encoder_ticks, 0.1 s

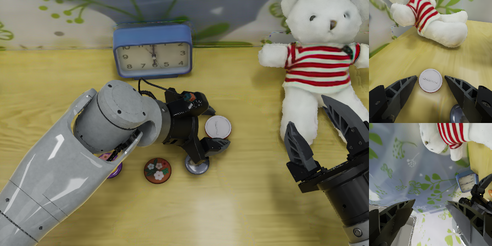R joints -128 -47 95 -114 153 25 20, 393 -228 204, 87 44 21, -6 53 -84, 71. L joints 58 -77 -44 -76 -3 35 -40, 472 -114 9, 26 -70 -67, -94 -35 0, 62. Camera 95 -46 792, 44 -1 -90, -2 -100 0
592,1512,3129,749,3789,2333,2278,71,2711,1167,1545,1185,2009,2452,1591,62

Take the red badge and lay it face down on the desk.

592,1512,3129,749,3789,2333,2278,72,2708,1191,1532,1134,2001,2490,1575,62
